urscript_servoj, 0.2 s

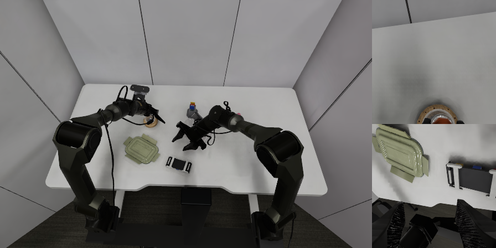R joints 35 109 -71 51 50 21, 266 31 130, -12 65 -75, -36 -73 -57, 49. L joints -12 104 -64 0 16 0, 450 192 113, 59 -15 -80, -24 -97 1, 20. Camera -162 -14 910, 56 3 -83, 5 -100 0
servoj([0.6132, 1.8979, -1.2343, 0.8903, 0.8762, 0.3694]) # right
rq_move(130) # right
servoj([-0.2044, 1.8074, -1.1234, 0.0034, 0.2740, 0.0073]) # left
rq_move(204) # left

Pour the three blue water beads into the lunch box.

servoj([0.5692, 1.8955, -1.2468, 1.0073, 0.9177, 0.4692]) # right
rq_move(132) # right
rq_move(235) # left
